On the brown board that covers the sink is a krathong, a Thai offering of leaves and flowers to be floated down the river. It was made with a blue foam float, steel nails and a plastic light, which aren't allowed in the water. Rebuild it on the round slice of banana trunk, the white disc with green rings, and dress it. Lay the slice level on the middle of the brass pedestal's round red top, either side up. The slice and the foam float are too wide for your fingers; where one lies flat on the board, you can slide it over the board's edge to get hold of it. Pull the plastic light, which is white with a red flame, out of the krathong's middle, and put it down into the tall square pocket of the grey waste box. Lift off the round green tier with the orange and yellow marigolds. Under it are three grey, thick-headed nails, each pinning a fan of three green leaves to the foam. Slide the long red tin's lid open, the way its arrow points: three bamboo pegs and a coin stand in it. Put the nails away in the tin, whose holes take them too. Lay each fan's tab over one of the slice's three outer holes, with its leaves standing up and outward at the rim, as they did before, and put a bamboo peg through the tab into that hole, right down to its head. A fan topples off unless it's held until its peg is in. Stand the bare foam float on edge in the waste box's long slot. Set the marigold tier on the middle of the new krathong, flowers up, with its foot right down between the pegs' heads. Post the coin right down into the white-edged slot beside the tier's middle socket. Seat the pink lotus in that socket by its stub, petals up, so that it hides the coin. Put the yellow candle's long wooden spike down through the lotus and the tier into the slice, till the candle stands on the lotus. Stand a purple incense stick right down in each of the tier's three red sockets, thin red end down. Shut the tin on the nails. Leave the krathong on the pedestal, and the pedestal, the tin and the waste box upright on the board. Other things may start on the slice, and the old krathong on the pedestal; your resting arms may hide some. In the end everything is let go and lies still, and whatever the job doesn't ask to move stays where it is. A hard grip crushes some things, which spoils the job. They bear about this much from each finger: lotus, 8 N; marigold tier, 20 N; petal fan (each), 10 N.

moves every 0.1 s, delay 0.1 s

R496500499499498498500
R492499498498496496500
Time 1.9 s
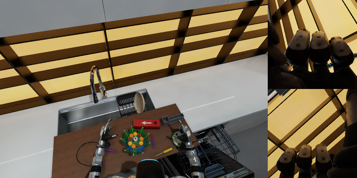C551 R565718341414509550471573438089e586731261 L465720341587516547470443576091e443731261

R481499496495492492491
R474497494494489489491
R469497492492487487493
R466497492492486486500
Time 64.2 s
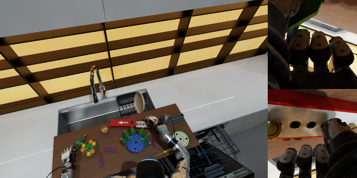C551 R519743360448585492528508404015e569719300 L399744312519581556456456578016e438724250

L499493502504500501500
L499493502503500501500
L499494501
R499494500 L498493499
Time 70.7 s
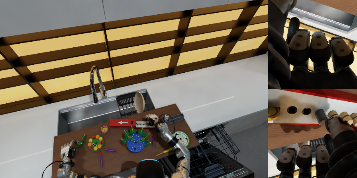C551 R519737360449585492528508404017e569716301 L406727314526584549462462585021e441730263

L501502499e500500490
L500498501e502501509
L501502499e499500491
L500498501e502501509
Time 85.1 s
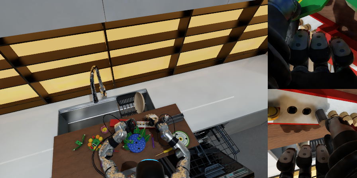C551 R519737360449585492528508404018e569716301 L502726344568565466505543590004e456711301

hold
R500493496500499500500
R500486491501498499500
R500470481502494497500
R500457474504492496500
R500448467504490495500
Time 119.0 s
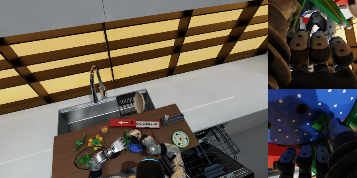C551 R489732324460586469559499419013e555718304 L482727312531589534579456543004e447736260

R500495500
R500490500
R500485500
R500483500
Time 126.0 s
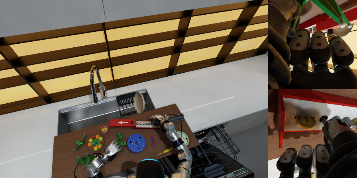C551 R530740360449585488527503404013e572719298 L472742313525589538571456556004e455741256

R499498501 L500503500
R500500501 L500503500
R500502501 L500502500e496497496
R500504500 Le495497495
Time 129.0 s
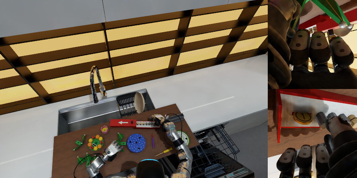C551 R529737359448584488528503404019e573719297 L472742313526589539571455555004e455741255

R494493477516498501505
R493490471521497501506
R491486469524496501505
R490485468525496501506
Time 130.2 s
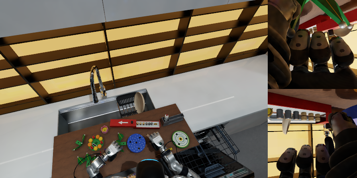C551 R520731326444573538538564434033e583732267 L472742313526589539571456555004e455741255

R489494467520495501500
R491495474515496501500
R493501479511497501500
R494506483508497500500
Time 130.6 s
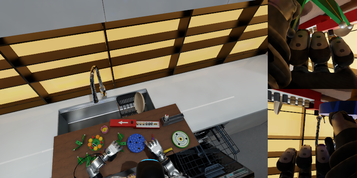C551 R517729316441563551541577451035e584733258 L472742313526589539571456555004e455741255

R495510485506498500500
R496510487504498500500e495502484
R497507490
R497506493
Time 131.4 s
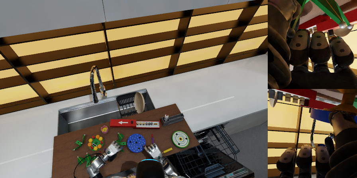C551 R516733313440558556542582460035e582733253 L472742313526589539571456555004e455741255

R498506494
R497504494
R497503494
R497503494
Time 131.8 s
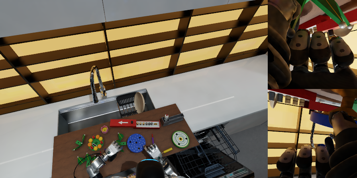C551 R516734313440558556542582461035e582734253 L472742313526589539571456555004e455741255

R498503494
R498501496
R498500497
R499499498
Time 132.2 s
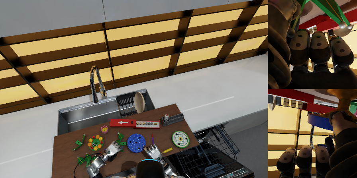C551 R516735311440559554542581459035e582734252 L472742313526589539571456555004e455741255

hold
hold
hold
hold
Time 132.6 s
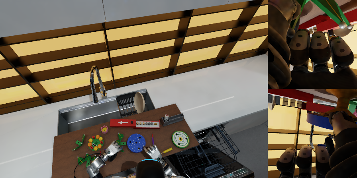C551 R516735311439558554542581459036e582734252 L472742313526589539571456555004e455741255

hold
R498502502501500499505
R496503504501500499505
R492505508
R489506511
R487507513
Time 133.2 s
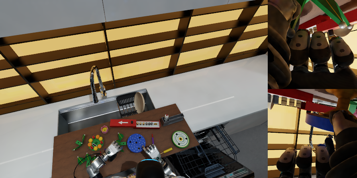C551 R514735313439558555542582460038e580735253 L472742313526589539571456555004e455741255

R487507513
R491506510
R493504507
R496503504
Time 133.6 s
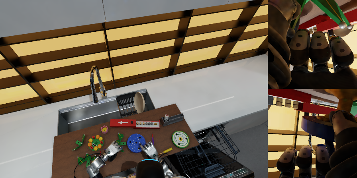C551 R510737316440558555542581460038e576739257 L472742313526589539571456555004e455741255

R498502503
R499501502500501500460
R499500501500500500460
R500504501498500499480
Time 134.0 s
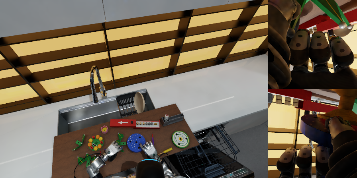C551 R509736317439556556541583461024e575739258 L472742313526589539571456555004e455741255

R500504500499500498480
R500504501498500499480
R500502501500500501490
R500499500502500502490
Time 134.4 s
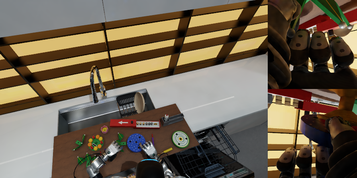C551 R509736317439557556541582461024e575739258 L472742313526589539571456555004e455741255

R500493500505500506490
R500488500508500510490
R500481500510500513490
R500474500513501515490
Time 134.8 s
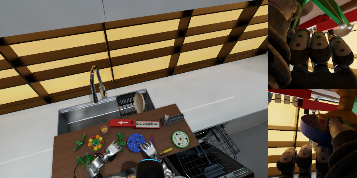C551 R509736317437551558538586465023e575740258 L472742313526589539571456555004e455741255

R501472501513501514490
R502473502512501513490
R503477502509501511490
R503480502508501509490
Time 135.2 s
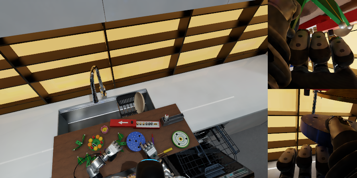C551 R508729317431536562526593475023e573741258 L472742313526589539571456555004e455741255

R503485501506501506490
R502489501505501504490
R502490501504501504490
R502491502503501503490
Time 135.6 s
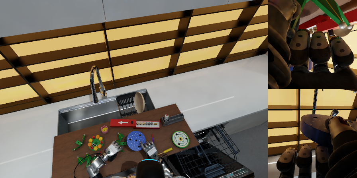C551 R509727317429531563523595479023e572741258 L472742313526589539571456555004e455741255

R502491501503501503490
R502491501503501503490
R502492501503501503490
R501494501
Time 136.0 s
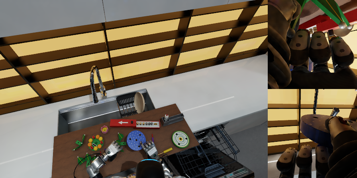C551 R509726317429529564521596480023e572741258 L472742313526589539571456555004e455741255

R500496500
hold
hold
hold
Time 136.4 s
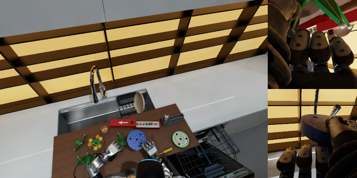C551 R509725317429527565520596481023e572741259 L472742313526589539571456555004e455741255

hold
R505496503498501498490
R510491506497503497490
R522479512495506494490
R531471516494509492490
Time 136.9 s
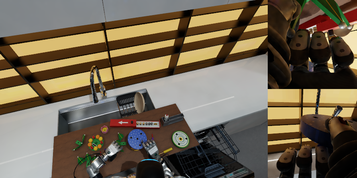C551 R511723319431531566522595478023e574740259 L472742313526589539571456555004e455741255

R538464520493511490490
R540461521492511489490
R542459522491512489490
R543460522491512489490
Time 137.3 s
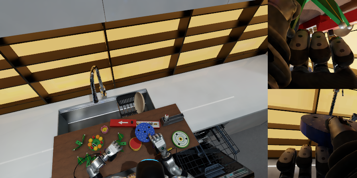C551 R523711326444546569531589466023e582733264 L472742313526589539571456555004e455741255

R544460523491513489490
R545461524491514489490
R542466523491514490490
R541471523491514490490
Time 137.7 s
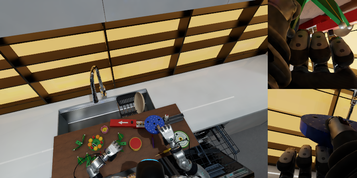C551 R537698333461561569538579452023e591720272 L472742313526589539571456555004e455741255

R532481519493511493490e505481508
R531487519493512492490e503483508
R533491521492514489490
R537492524491517486490
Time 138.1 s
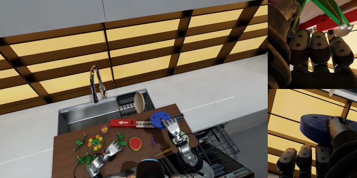C551 R545693338476571566541569440023e593711276 L472742313526589539571456555004e455741255

R537495524490518486490
R536499524488518486490
R537499524488518486490
R539499524488519486490
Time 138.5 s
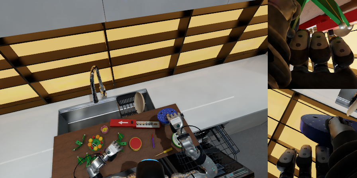C551 R554692345500581558542553426023e594702280 L472742313526589539571456555004e455741255

R540499523489519486490
R540500523490519485490
R538501522490519485490
R533507520490519485490
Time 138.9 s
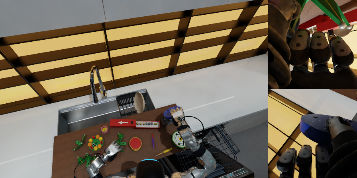C551 R563693353523587544536534413023e591696285 L472742313526589539571456555004e455741255

R529512517490520485490
R523519515490519485490
R520520514491519485490
R519521513492519485490
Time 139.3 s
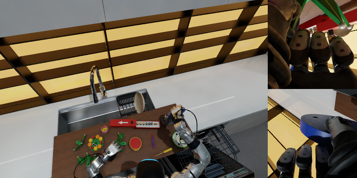C551 R568701358545585525526514405023e586696293 L472742313526589539571456555004e455741255

R518516511494518486490
R517509509496515490490
R516504507498513492490
R515502506499512493490
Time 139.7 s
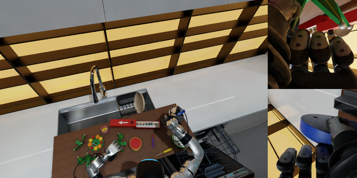C551 R570711362561579509514500401023e580698299 L472742313526589539571456555004e455741255

R513500506499510494490
R512497505500509495490
R512496505500509495490
R511494503501507496490
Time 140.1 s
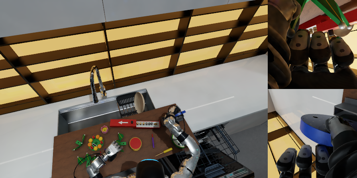C551 R571715363566575500507494400023e576699301 L472742313526589539571456555004e455741255

R511493503502507497490
R511494504501507497490
R511495504501508496490
R511492503502507497490
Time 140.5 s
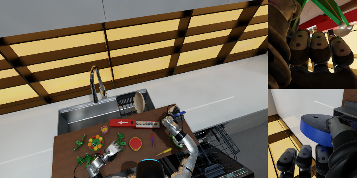C551 R571717364569572496503491400023e574699302 L472742313526589539571456555004e455741255

R511489502503505498490
R509487502503504499490
R508488501503504499490
R509488501504504500490
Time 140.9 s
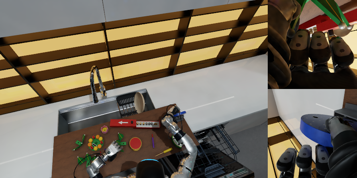C551 R572718364570571494501490400023e573699303 L472742313526589539571456555004e455741255

R509488501504504500490
R507490501503503500490
R505493501502503500490
R503496500
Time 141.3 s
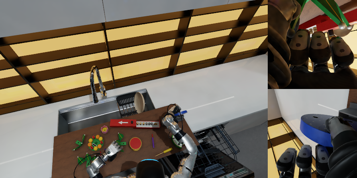C551 R573716365570571494499493400023e573699303 L472742313526589539571456555004e455741255

R502498500
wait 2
R499501501
R499503501501500500490
R499507502502501500490
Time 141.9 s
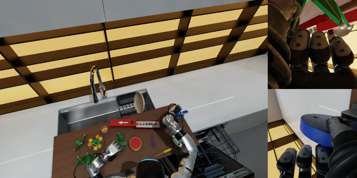C551 R574715365570571493497494400023e573699303 L472742313526589539571456555004e455741255

R498510502502502500490
R498513502
R500513501
R500512499
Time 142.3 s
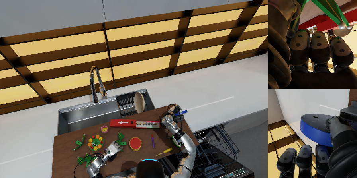C551 R574717366570571494495497400023e572700303 L472742313526589539571456555004e455741255

R500511499498500498490
R499509499497500498490
R499507499495499497490
R499506500492500497490
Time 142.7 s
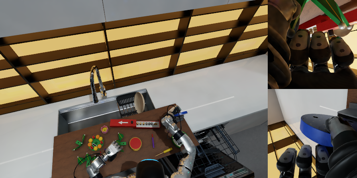C551 R574719366571571493495495400023e572701304 L472742313526589539571456555004e455741255

R497505502491499497490
R496505505490500497490
R497506506489500497490
R498507506489500497490
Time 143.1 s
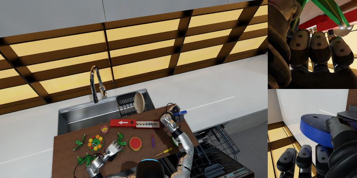C551 R573719367573567488495487401023e568700305 L472742313526589539571456555004e455741255

R499508506490500497490
R500507503493500498490
R500507503494500498490
R499507504493500497490
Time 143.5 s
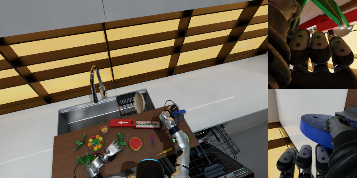C551 R572720369574564482494479402023e562698307 L472742313526589539571456555004e455741255

R498506504494499498490
R501506502495500498490
R500505502497500498490
R499503501497500498490
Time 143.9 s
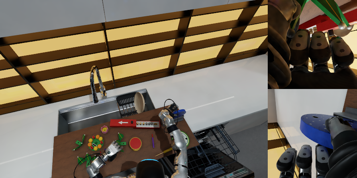C551 R572722371575562478494474404023e558697308 L472742313526589539571456555004e455741255

hold
hold
hold
hold
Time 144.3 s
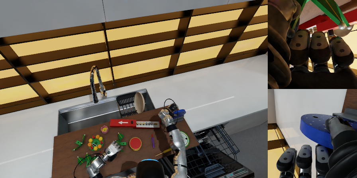C551 R572722371575562477493472404023e556696309 L472742313526589539571456555004e455741255

hold
hold
hold
hold
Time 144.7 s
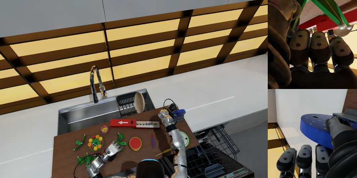C551 R572722371576561477493472404023e556696309 L472742313526589539571456555004e455741255

hold
R500503500
R500505500
R500509500
R500514500
R500513500
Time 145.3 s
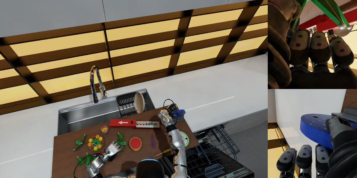C551 R572724371576561477494472404023e556697309 L472742313526589539571456555004e455741255

R500510500
R502505500
R502503500
R501501500501500499522
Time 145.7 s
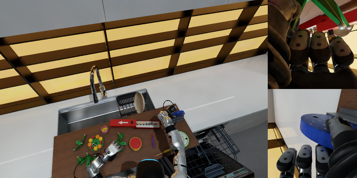C551 R572727371575561477494472404023e556699309 L472742313526589538571456555004e455741255

R500500500501500499522
R501500499500500499516
R503501499
R503502499
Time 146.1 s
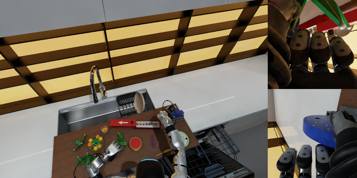C551 R571726371576561478494473404038e556699309 L472742313526589538571456555004e455741255

R503502499
R501499499
R499496498
R494489496
R488482496
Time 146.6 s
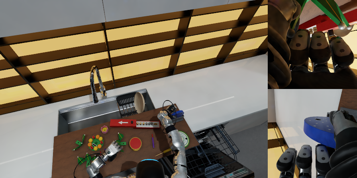C551 R571726370576560477493472404038e556698309 L472742313526589538571456555004e455741255

R488473495500500503500
R489469494500500505500
R495468491499500509508
R499470489498499513508
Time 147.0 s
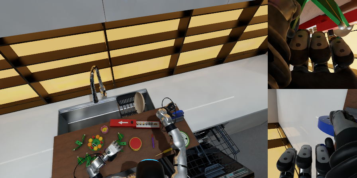C551 R568715369575562477493473404040e557693308 L472742313526589538571456555004e455741255

R503481486496499518510
R502491485496498521508
R502498484496498523510
R501501484497498524508
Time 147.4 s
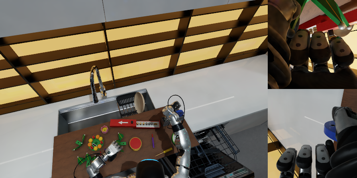C551 R571708364561575474497470405050e563688306 L472742313526589538571456555004e455741255

R501502483497498524510
R501501483497498525507
R501500483497498525509
R502500484497498525507
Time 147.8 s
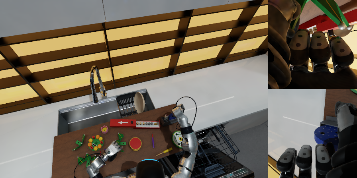C551 R574708358539587471505467406061e572689303 L472742313526589538571456555004e455741255

R502504484498498525506e522499485
R502507484498498525500e523501483
R501521484497498523500
R498533486497497522500
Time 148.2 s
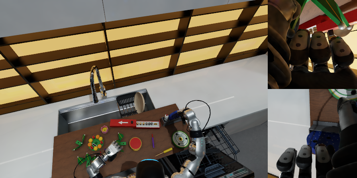C551 R577710352514594468513467407066e580689297 L472742313526589538571456555004e455741255

R496523491499498516500
R495520494501498514500
R497525494501499514500
R501533491500500515500
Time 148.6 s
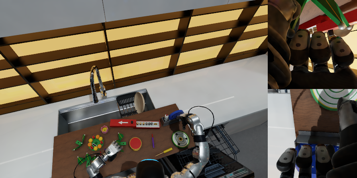C551 R578721348498593464519465408067e585695293 L472742313526589538571456555004e455741255

R497518496502499512500
R497514497503499510500
R498515497502499510500
R500518495501500510500
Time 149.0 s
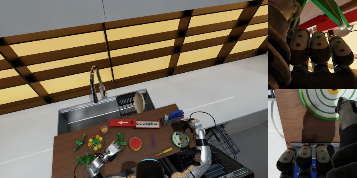C551 R579731345488592464522467408067e589700289 L472742313525589538571456555004e455741255

R499513497502500509500
R500510498502500508500
R500505499502500506500
R500504499501501506500
